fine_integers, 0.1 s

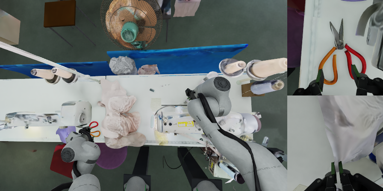R 656 -132 67, -14 10 -99, -67 -74 2, 9. L 390 596 40, 5 20 -98, 95 28 10, 63. Camera 625 113 912, 6 9 -99, 0 -100 -9
65650,-13162,6665,-28809,11079,2571,933,39034,59626,4011,-18144,-24497,-2861,6294

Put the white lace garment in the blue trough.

66434,-12383,12597,-29684,11482,1004,8,39037,59620,4006,-18146,-24496,-2860,6334
